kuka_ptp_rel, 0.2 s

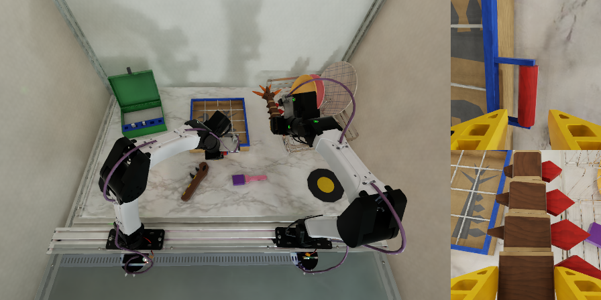R joints 14 79 68 -38 -2 2, 370 -225 219, 64 16 -75, 19 -98 -4, 41. L joints -41 111 83 -41 0 46, 328 6 88, 27 -25 -93, -96 -7 -26, 30. Camera -116 -2 854, 51 -2 -86, -1 -100 2

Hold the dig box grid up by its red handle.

R: PTP_REL {A1 -0.07, A2 0.97, A3 1.73, A4 -1.98, A5 1.47, A6 1.41}
R: GRIP(0.0)
L: PTP_REL {A1 0.01, A2 -0.21, A3 -0.21, A4 0.27, A5 -0.29, A6 0.59}
L: GRIP(31.1)
